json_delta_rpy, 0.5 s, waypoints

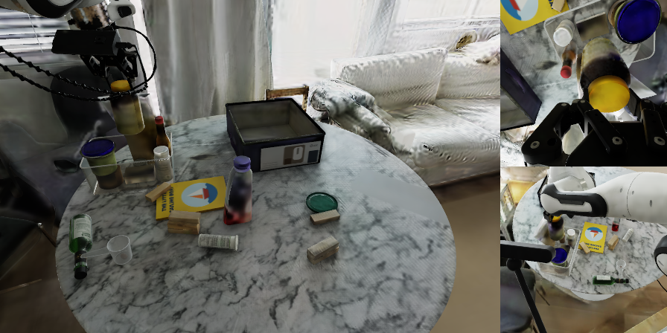R 662 209 285, 22 13 -97, -51 86 0, 54. Camera 224 -512 566, 67 47 -57, 58 -82 1

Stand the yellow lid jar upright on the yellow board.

{"arm": {"position": {"x": -21.5, "y": -118.3, "z": -19.8}, "rotation": {"roll": -0.3, "pitch": -0.2, "yaw": 0.2}, "grip": 0.15}}
